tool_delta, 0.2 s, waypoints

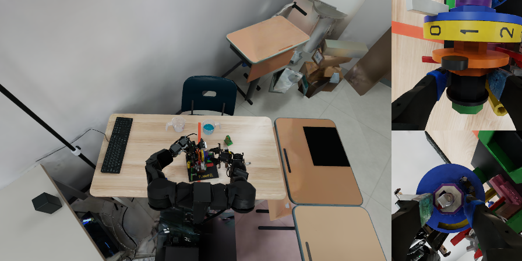R 93 1181 513, -87 35 33, 6 76 -64, 32. L 20 1176 503, 33 94 5, 17 -1 -98, 44. Camera 1268, 2 87 50, 100 -2 0

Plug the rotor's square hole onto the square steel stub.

R500500500500500500468 L500500500500500500456
